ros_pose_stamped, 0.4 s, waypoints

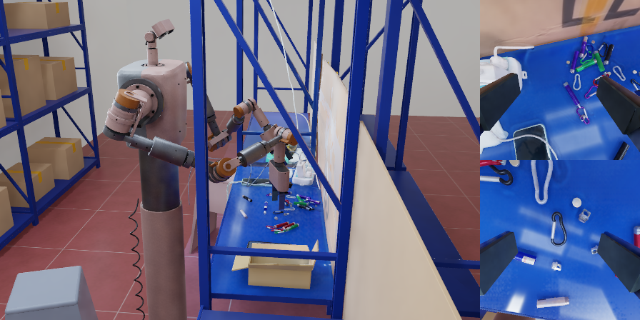R 490 -25 50, 1 1 -100, 34 -94 0, 78. L 519 192 154, 55 -16 -82, -27 -96 1, 78. Camera 518 -1777 867, -10 93 -34, 99 10 0
right_pose: {position: {x: 0.4904, y: -0.0248, z: 0.0498}, orientation: {x: -0.985, y: -0.173, z: -0.003, w: 0.002}}
right_gripper: {position: 0.0780}
left_pose: {position: {x: 0.5191, y: 0.1922, z: 0.1540}, orientation: {x: 0.945, y: -0.127, z: 0.297, w: 0.044}}
left_gripper: {position: 0.0780}

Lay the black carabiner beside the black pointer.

right_pose: {position: {x: 0.4909, y: -0.0254, z: 0.0422}, orientation: {x: -0.985, y: -0.173, z: -0.003, w: 0.005}}
right_gripper: {position: 0.0351}
left_pose: {position: {x: 0.5184, y: 0.1918, z: 0.1537}, orientation: {x: 0.945, y: -0.129, z: 0.298, w: 0.042}}
left_gripper: {position: 0.0779}
